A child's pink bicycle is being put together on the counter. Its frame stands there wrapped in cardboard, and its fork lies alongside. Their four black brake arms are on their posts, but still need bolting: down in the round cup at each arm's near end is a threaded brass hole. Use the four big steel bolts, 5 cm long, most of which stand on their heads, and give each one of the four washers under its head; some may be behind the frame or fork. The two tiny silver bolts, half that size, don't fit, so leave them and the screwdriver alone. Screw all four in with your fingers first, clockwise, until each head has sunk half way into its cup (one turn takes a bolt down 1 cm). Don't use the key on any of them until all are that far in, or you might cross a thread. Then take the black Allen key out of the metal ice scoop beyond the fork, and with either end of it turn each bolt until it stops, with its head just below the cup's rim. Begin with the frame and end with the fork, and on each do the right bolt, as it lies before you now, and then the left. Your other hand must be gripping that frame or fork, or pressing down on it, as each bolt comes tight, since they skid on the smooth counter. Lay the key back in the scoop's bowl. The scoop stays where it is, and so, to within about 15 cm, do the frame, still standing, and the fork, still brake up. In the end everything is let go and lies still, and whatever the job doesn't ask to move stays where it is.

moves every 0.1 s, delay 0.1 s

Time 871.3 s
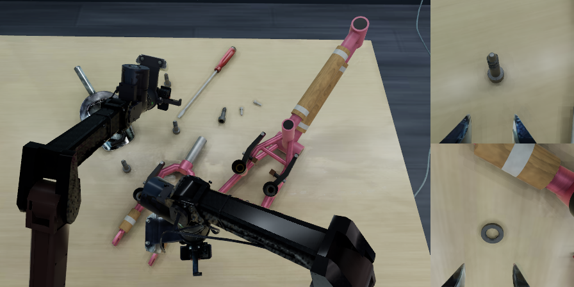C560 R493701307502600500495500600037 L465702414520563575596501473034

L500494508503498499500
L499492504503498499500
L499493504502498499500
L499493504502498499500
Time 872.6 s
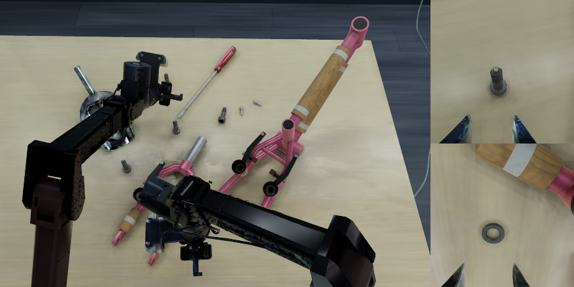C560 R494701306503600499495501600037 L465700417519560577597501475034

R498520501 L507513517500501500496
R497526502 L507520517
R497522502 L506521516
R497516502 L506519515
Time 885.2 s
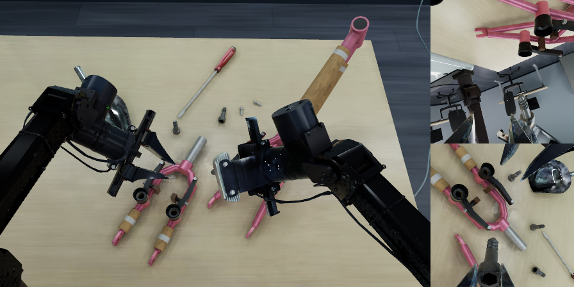C560 R510659329440576525463446576019 L478666333571570491549460577031

R522529499522462457490 L462544526550527524500
R524524498518459457490 L458539528548528528500
R526521496515457457490 L455534529546529531500
R527516495511455458490 L452528529542530535500
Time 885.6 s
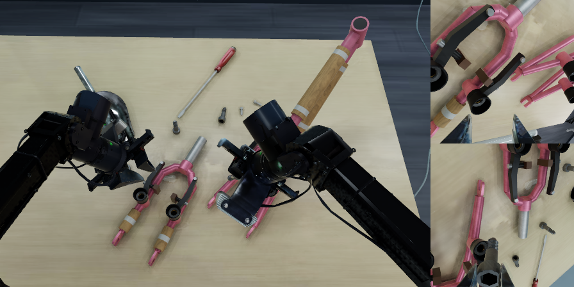C560 R516667329470592524412464530019 L463682339545588516584453527033

R528513495508454458490 L450524528539529539500
R528509496504454459490 L455522528531525536500
R529507496501453458490 L460521527525521533500
R528505497498457462490 L478519523515512520500
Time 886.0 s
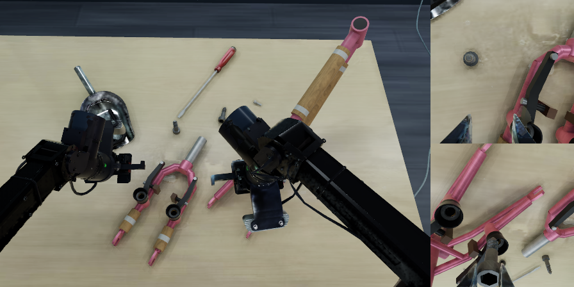C560 R523670329501597524404508473019 L446692346514591540598492484033

R526504498497462466490 L491516519508505509500
R521508501497476477490 L499508514504502502500
R517512503498487486490 L499503507
R512510502499494492490 L499500505
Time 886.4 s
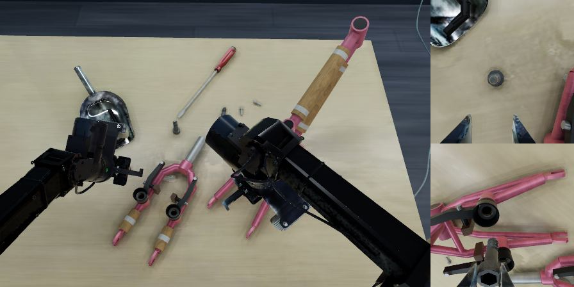C560 R527672330518595525424529442019 L445696350510589544598500479033

R509505501500497494490 L499500505
R508501499501499495490 L499500504
R509500499500500495490 L499500504
R508499499500500495490 L499499503
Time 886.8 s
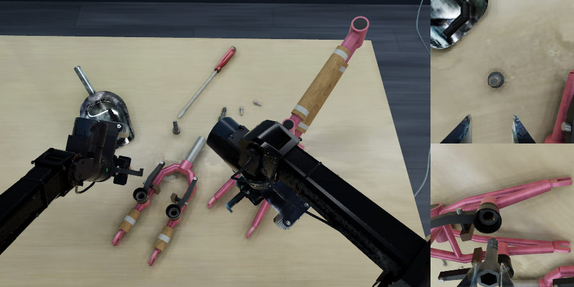C560 R528674330519595525426531441019 L445696350510589544598500479033

R506499499500500496490 L499500502
R504500499
R502500499
hold
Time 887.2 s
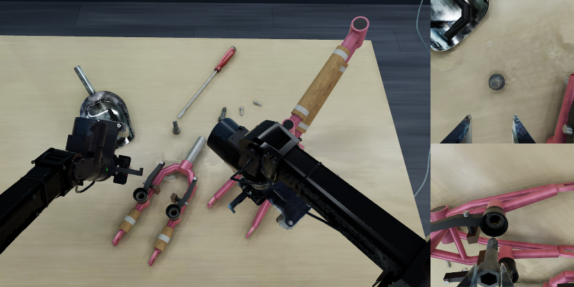C560 R529674330522594526427533441019 L444696351510589545598500479033

hold
hold
hold
R501505500502505502490 L501505504
R503510500504509503490 L503511508
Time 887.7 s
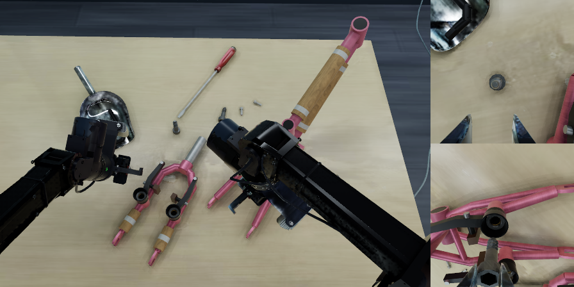C560 R530674330523594525426534442019 L445696351510589545598500479033

R505514502505512505490 L504517511
R505515504506513506490 L504519512
R504515506504509504490 L504519512
R503515507503504502490 L504518510
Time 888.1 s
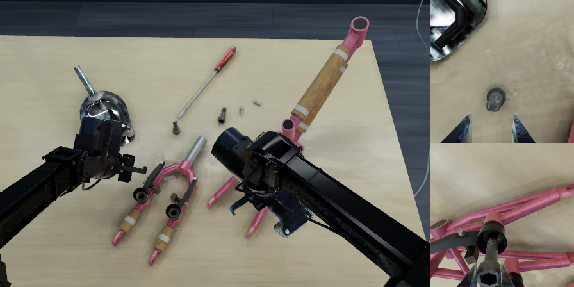C560 R532681330523594526418533453019 L446704356510589544598500479033

R502513506 L503516509
R502512505 L502515507
R502509504 L502509504
R502507504 L501504501
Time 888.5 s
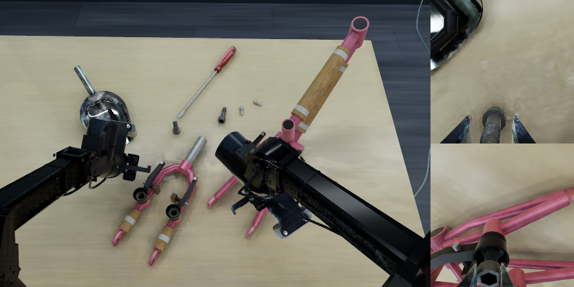C560 R533686331523593527417534455019 L446709358510589545598500479033

R501504503 L500501499500500500467
R500501502 L500501499500500500467
L500502498499500500481
L500501498499500500489
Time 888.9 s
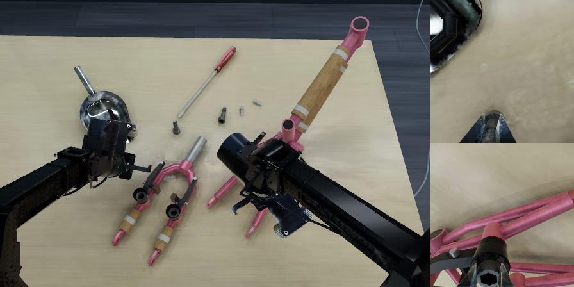C560 R534687332523593527417534455019 L446709359510589545598500479012

L500501498499500500489
L500501498499500500489
R499499500500500501514
R499499500500500501511
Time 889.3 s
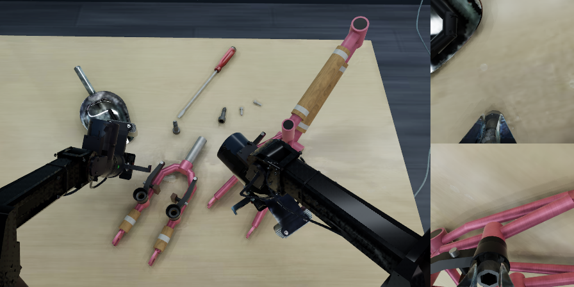C560 R534687332523594527417533455020 L446709359510589545598500479012

R499499500500500501508
hold
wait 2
L500495499
L500489499
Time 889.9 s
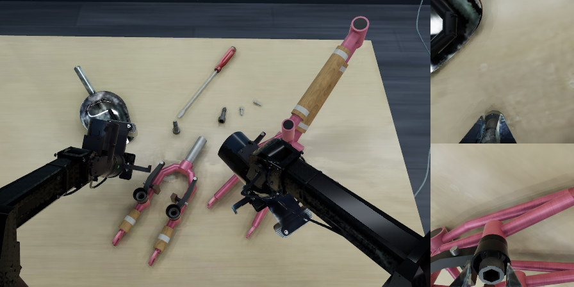C560 R534687332522594528417533455029 L446709358510589544598500479012

R499494498500501500505 L500475500
R497489497500502500505 L501461504
R497489497502512503500 L502453506504500499490
R498493497504522506500 L501456503
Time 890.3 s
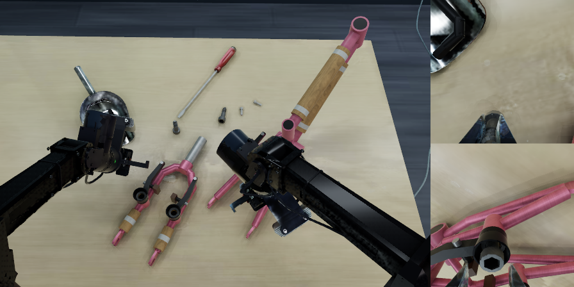C560 R532683332521594528415532459033 L446698358509590543598500479012

R499496499506534509500 L501467501
R498496500508542511500 L501475502
R498498499508542511500 L501486502
R498498498507539510500 L501491503
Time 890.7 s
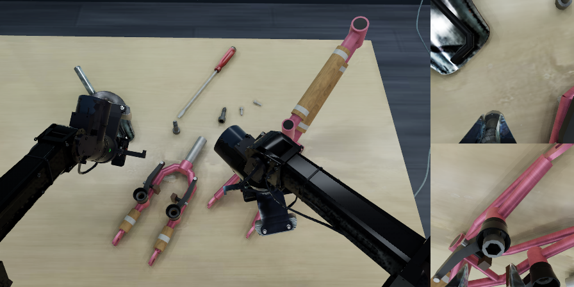C560 R532681332522594528402522503033 L446690358509590543598500478012

R498499499505529508500 L501493504
R498500499503521505500 L501493505
R499501499501512503500 L501493506503500500490
R500502499500506501500 L501493506503500500490
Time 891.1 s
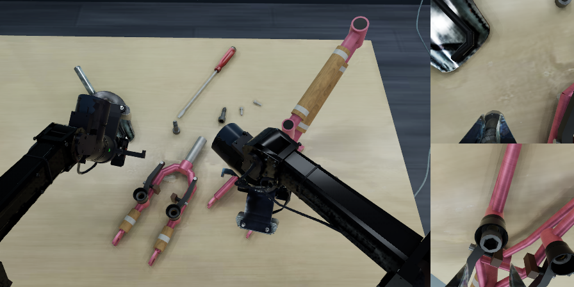C560 R532680332522594527406513532033 L446689358509590543598500478012

R499502499 L501495504
R499502499 L501497502
R499502500 L501498502
R499503499 L500499502
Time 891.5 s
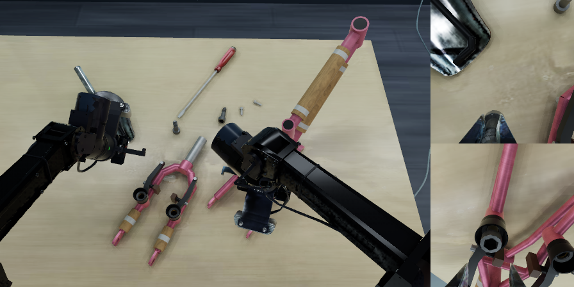C560 R532680331523594526407513533033 L446688358509589544598500478012

R500502499
hold
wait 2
R501504500503506501500
R501507501506512502500
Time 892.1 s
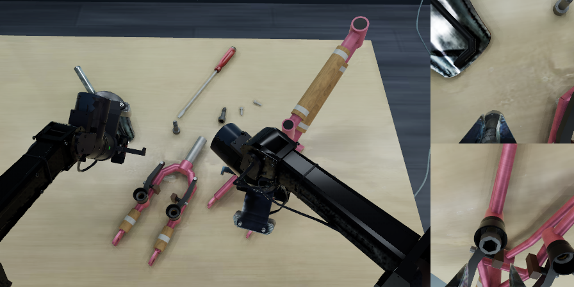C560 R532681331523594525407514535033 L446688359509589544598501478012

R502508503508515503500
R502506505509515503500
R503506505507510502500
R503505506505505501500
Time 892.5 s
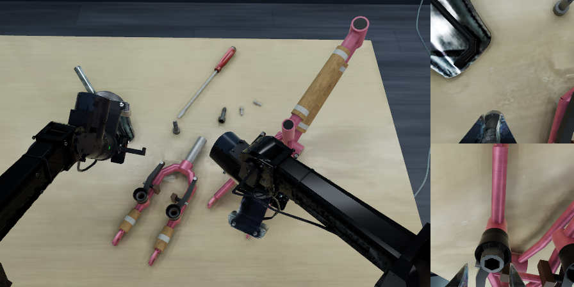C560 R533685331525593527414509551033 L446688359509589544598501478012

R503505506503502501495
R503505506503501501495
R502502505
R501498504
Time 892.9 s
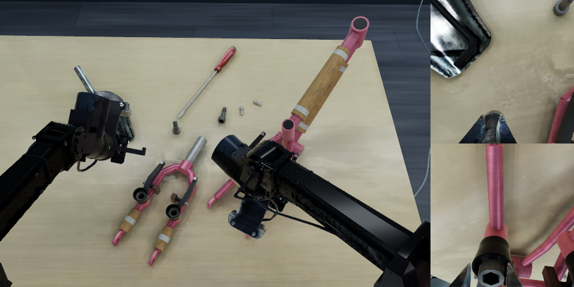C560 R533688332525593528415507552029 L446688359509589544598501478012

R501497503
R501497503
R501497503502500500472
R501497502502500500472
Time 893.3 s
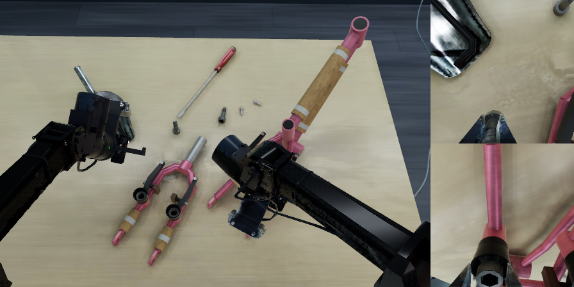C560 R533688332525593529415506553019 L446688359509589544598501478012

R501497502501500500482
R501497502501500499482
R501498502501500499482
R501498502499494497490
R502498502497488495490
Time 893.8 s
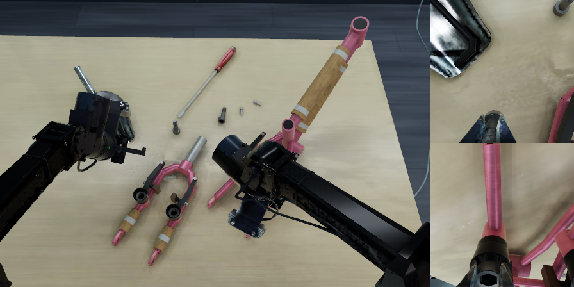C560 R533688332525593529414507551019 L446688359509589544598501478012

R501498502494477493490
R501498502492469490490
R500498502490464490490
R499498502490463490490
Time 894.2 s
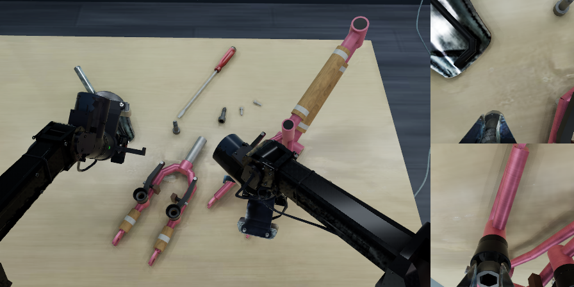C560 R533687332524593528404520518019 L446688359509589544598501478012

R499498502489462490490
R499498502489462489490
R499499501490465491490
R498500502492468492490
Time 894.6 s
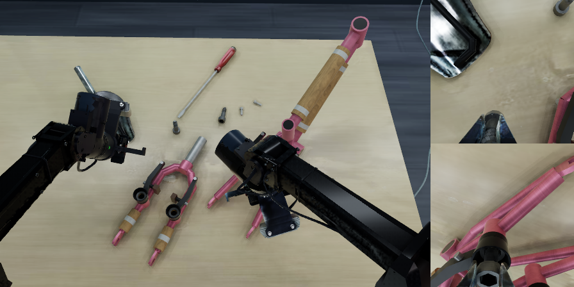C560 R533686332523594526409531471019 L446688359509589544598501478012

R498502502494478495490
R499504502497487497490
R499505502499498500490
R499505503501504502490
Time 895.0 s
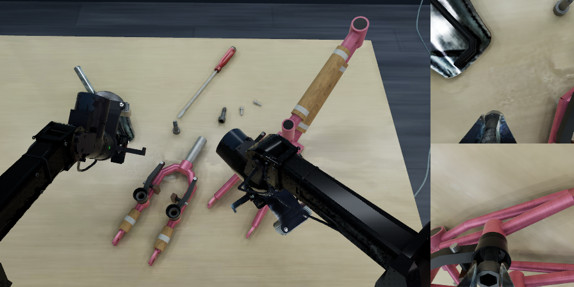C560 R533686333523594525418533452019 L446688359509589544598501478012

R499504502504517505490
R498504502507528508490
R498503502510542512490
R499503503512551514490
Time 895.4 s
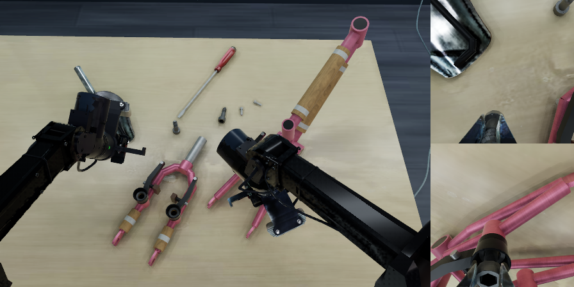C560 R533687333522594525406528481019 L446688359509589544598501478012

R500503503514557515490
R500503502514559516490
R500503502515561516490
R500503502515561516490
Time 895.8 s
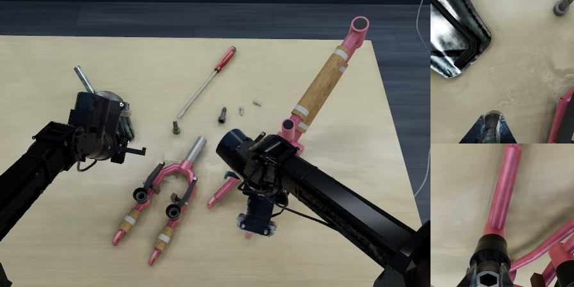C560 R533687332522594525414507551019 L446688359509589544598501478012

R501503503514561516490
R502503502514561515490
R502503502514561515490
R502503502514561515490
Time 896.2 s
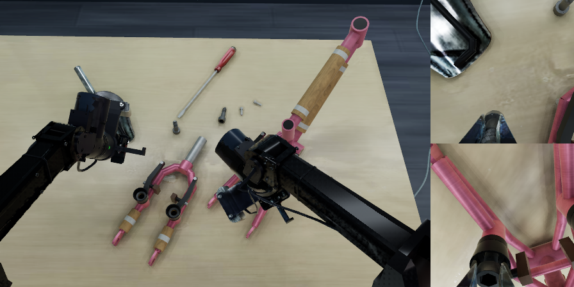C560 R533688332522594526472481594019 L446688359509589544598501478012

R502502501513561515490
R503502500513561516490
R503503499513561516490
R503503499513561516490
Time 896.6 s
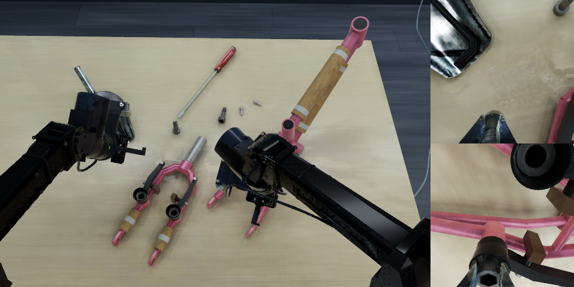C560 R533688332522594525546467582019 L446688359509589544598501478012

R502502499513560516490
R502502498513561516490
R502502498513561516490
R503502498513561516490
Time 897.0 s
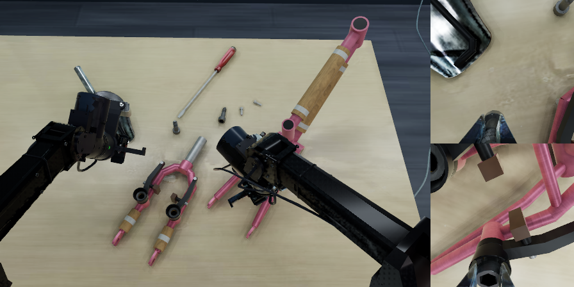C560 R532689333522594525593472522019 L446688359509589544598501478012

R502502498511554514490
R501502497510549513490
R501502497507536510490
R501502497505526507490
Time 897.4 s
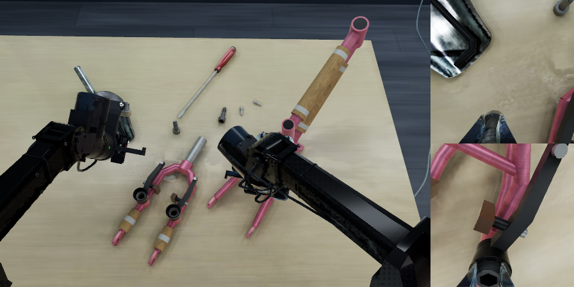C560 R533689334523594525592488462019 L446688359509589544598501478012

R500502497502515504490
R500502497500507502490
R500502497
R500502498
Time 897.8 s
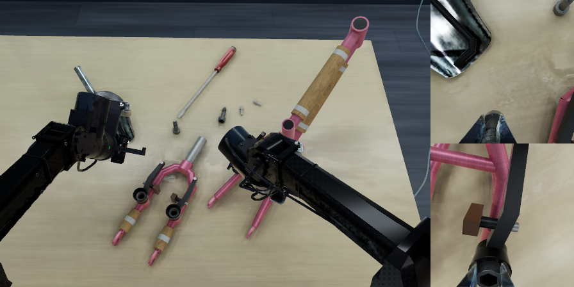C560 R533689334522594525587492451019 L446688359509589544598501478012

R499502498
R500502497
R500502497
R499502498
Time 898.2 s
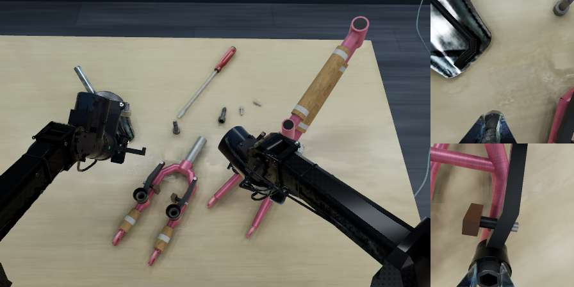C560 R533689334522594525587493451019 L446688359509589544598501478012

R499502498
R499502498
R499501499
R499501499
R499501499
hold
R499501499
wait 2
R499501499501506502490
R499501499503512503490
R500501500506525507490
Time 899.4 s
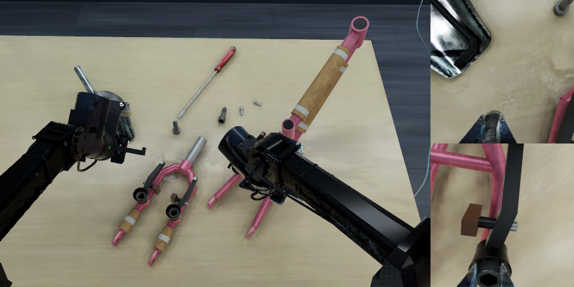C560 R533689334523594525583495445019 L446688359509589544598501478012

R499500500508534510490
R500501499510545513490
R500501499512553515490
R500501500513557516490
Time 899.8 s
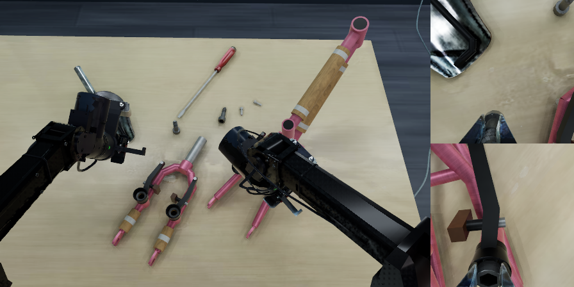C560 R533689334523594525547512412019 L446688359509589544598501478012

R499500500514559517490
R499500501514560517490
R500500501515560517490
R500500502514553515490
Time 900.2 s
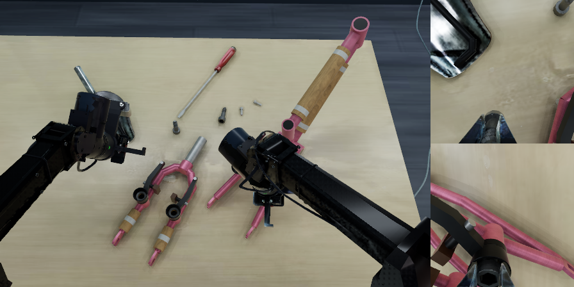C560 R533689334523594524475530408019 L446688359509589544598501478012

R500500502512548513490
R500499502510536510490
R500499502508526507490
R500499503505514504490
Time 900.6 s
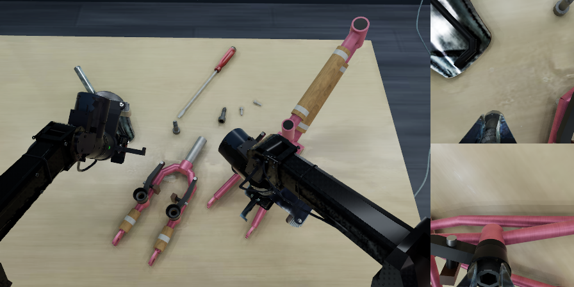C560 R534689333522594524433533433019 L446688359509589544598501478012

R500498502503506502490
R500498502502501500514
R501499502502500500507
R501498503
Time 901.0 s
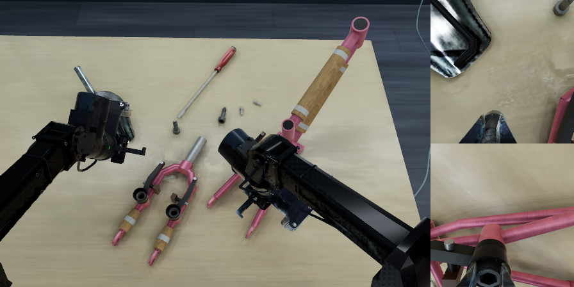C560 R533689334521594525429533438024 L446688359509589544598501478012

R502499502
R502499501
R502499501
R502499502499495498500
R502499501498489496500
R501499501495478493500
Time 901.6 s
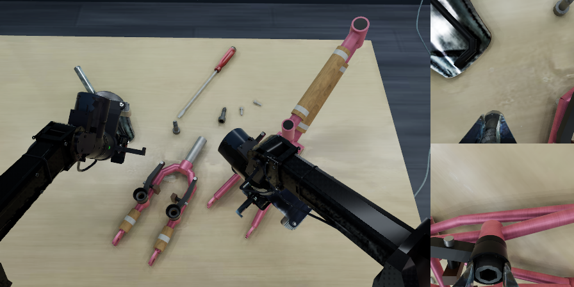C560 R533689334521594525433533433024 L446688359509589544598501478012

R501499501493469490500
R502499501491458487500
R502499501489451486500
R502499502490453486500
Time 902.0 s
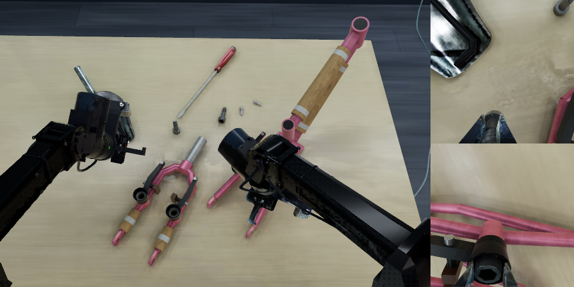C560 R533689334521594525475530408024 L446688359509589544598501478012

R501499501491458488500
R501499502493469491500
R501499502495477493500
R501499501498487496500
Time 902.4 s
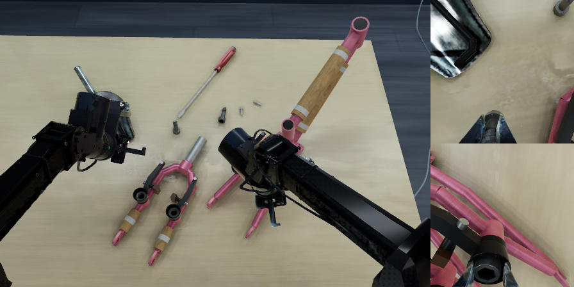C560 R532689333521595525518521404024 L446688359509589544598501478012

R500499502500494498500
R500499502
R501499502
R502499502
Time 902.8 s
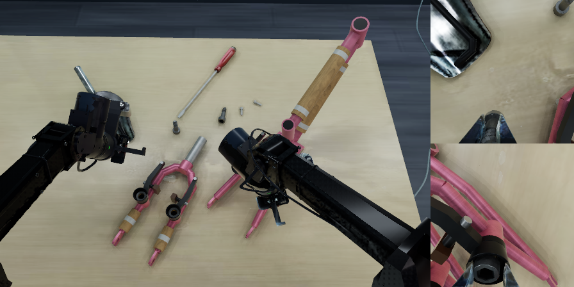C560 R532689333521595524522520405025 L446688359509589544598501478012

R502499502
R501499502
hold
hold
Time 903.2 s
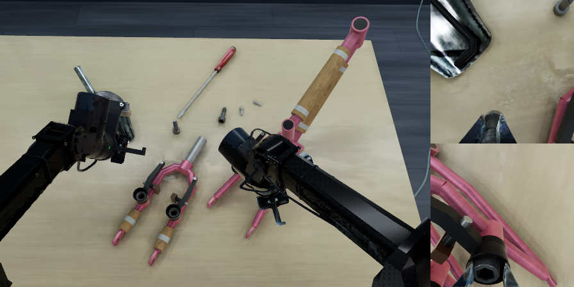C560 R532689333521595524523519405025 L446688359509589544598501478012

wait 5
R499500501
hold
hold
R500500502500501499476
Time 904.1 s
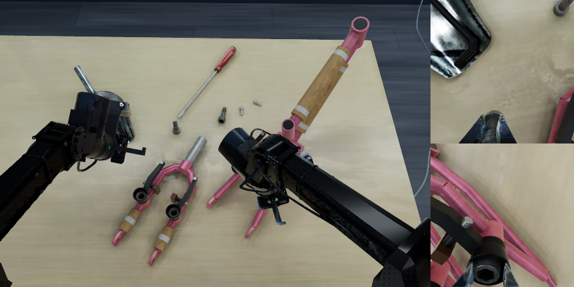C560 R533689333522594525523520405025 L446688359509589544598501478012

R500500502500501500476
R499500500500500501482
R498500500500500501482
R498500500500500501482
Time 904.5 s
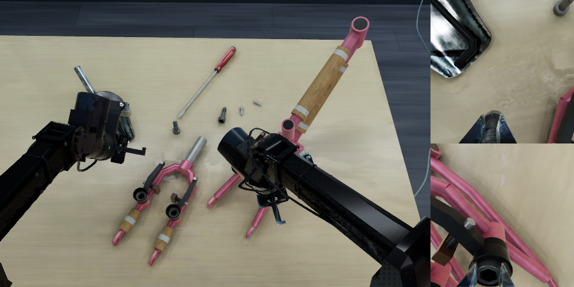C560 R533689334523594525523520405019 L446688359509589544598501478012

R499501500501507502490
R499501500503513504490
R499501500506525508490
R499501500508535510490
R499501500510541512490
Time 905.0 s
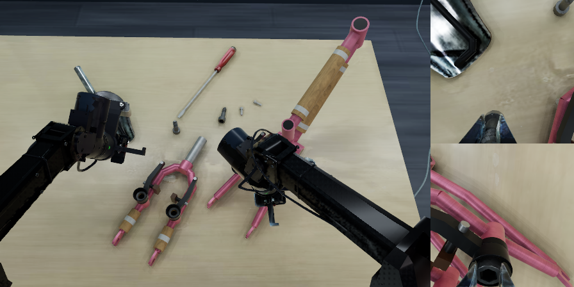C560 R533689334523594525496527404019 L446688359509589544598501478012

R499501500510543513490
R499501500508534510490
R498501500506525508490
R498500500504514505490
